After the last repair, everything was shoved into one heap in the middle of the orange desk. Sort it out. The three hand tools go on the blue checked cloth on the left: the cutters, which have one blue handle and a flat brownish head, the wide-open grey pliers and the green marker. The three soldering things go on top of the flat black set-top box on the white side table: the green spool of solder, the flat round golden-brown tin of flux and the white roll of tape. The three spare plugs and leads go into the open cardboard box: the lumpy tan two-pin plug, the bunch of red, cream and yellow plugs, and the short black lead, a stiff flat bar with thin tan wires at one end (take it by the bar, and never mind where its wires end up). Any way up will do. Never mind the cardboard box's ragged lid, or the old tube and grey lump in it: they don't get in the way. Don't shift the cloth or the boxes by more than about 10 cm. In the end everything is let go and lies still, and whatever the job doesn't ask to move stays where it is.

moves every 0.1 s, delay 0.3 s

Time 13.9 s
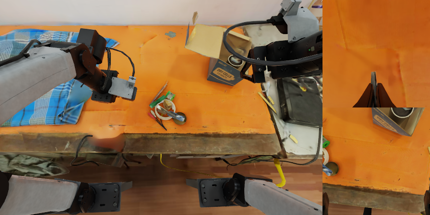C566 R559576307494593536598499520095 L459622318519597518490520403006

R472528497495477493495 L465499515494478493495
R472529497494477493500 L465499515494478493495
R472532498493477493495 L465499516494478493495
R471534497492477493500 L465500516494478493495
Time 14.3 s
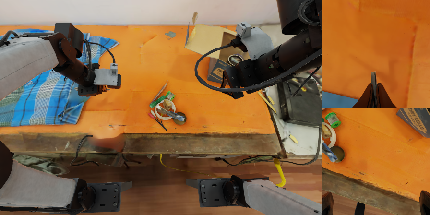C566 R550585305492595529591496541088 L447622323518597518511516402006

R471534496492477493500 L465501515494478492495
R471533496493476493500 L464501515493477492495
R471533496493476493494 L464502514493477492495
R472534496492476493494 L464502514493477492495
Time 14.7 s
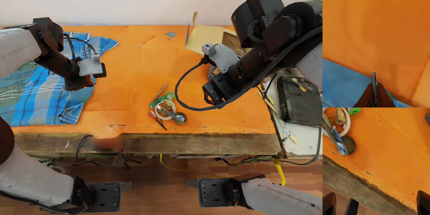C566 R540595304491598519578495562083 L434622329517597519533512407006

R472534495492476493494 L466507513494477492495
R473535494492476493500 L467512512493477492495
R478535494493480493500 L477521508495483493495
R484532494494484494500 L486525505496490494495
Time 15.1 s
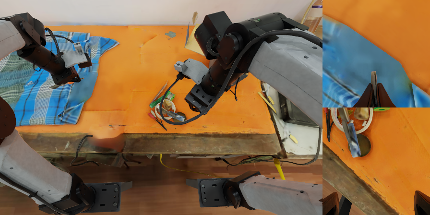C566 R530605303494599509561496579077 L420623335516597519555507417006

R490528495495488495500 L493525503497495495495
R495519496497491497500 L497518504499497496495
R498516496498494498500 L499517504500498496495
R500516495498496498500 L500515503501498497495
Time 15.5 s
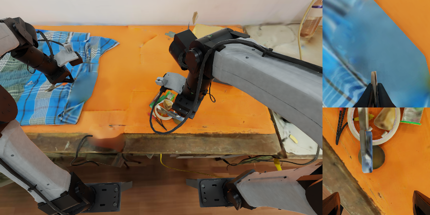C566 R522616303497600502545499589075 L411629337516597516567501426006

R500517494498497498500 L501517501500498496495
R500516494497497497500 L501519499499498496495
R500514494497498497500 L501518500499498496495
R500513495498498498500 L501517500499498496495
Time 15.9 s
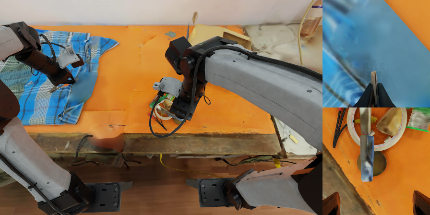C566 R521621303498600502541499591075 L411634338516597517568502426006

R501513494498498498500 L501516500499498496495
R502514493497498497500 L501516499499498496495
R501510494497498497500 L502513498499499496495
R502508493497498497500 L502510498499499496495
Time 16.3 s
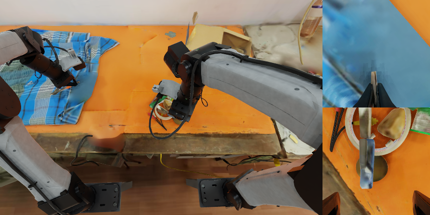C566 R520624303498600502540499591075 L410637338516597517568501427006

R502506493497498498500 L502508499499499496495
R503505492497498498500 L502507499499499496495
R503504492497498497500 L502507498499499496495
R503504492497498497500 L502507498499499496495
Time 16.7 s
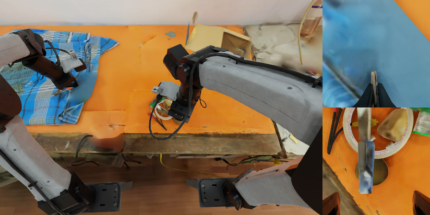C566 R520626303498600503540499592075 L410639338516597517568501427006

R503503493497499498500 L502506498499499497495
R503503493497499498500 L502506498499499497495
R503502495498499498500 L502506498
R502501497 L502505498
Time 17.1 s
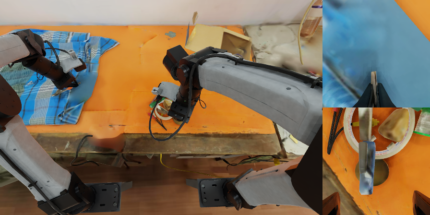C566 R520626303498600502539499592075 L410639339517597518568501427006

L502505497
L502504497
L502503497
L501502497
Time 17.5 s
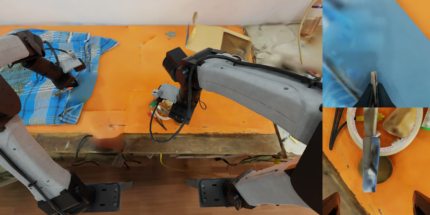C566 R521627302500600500539500592075 L410639339519597518569500427006

L501501497
L501501497
L501501497
L501501497
L501501498
L501500497
L501500497
L501500498
L501500498
L501500498
L501500498
L501500498
R499511500 L501500498499500500514
R499522500 L501500498499500500514
R499530501 L500500499499500500511
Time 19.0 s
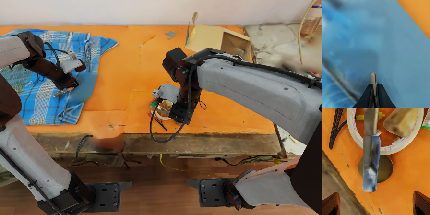C566 R521627301500600500538500592075 L410640339519597518569500427005

R497532504 L498500502
R495527508503501502500 L498489502
R494523509504501503500 L498478502
R494516510504501503500 L498463503
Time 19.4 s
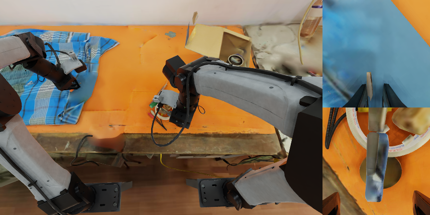C566 R522635299502600497538502592075 L411640338521597516569498428018

R494512509504501503500 L496453505502500503500
R495508508503501502500 L494448511505500504500
R496505506502501502500 L494456511507500504500
R497503505 L495458510507501505500
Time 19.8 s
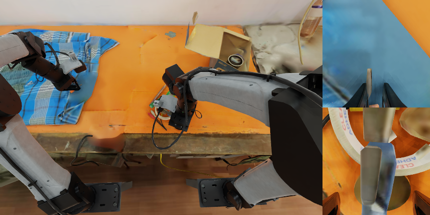C566 R522642300502600498538501592075 L412637336523597511569492428018

R497503505 L495458510508501505500
R497504504 L493454513509501505500
R497504504 L492454515510501506500
R497504504 L493456514510501506500
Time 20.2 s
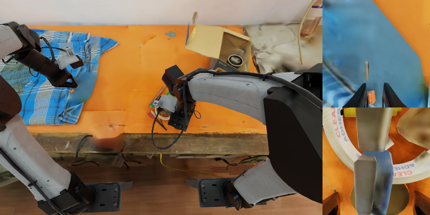C566 R521642300501600499538501592075 L413633335524597508569489429018

R497504504 L494459512510501506500
R497504504 L494460512510501506500
R497505504 L493459513511501506500
R497505504 L493458514511501506500
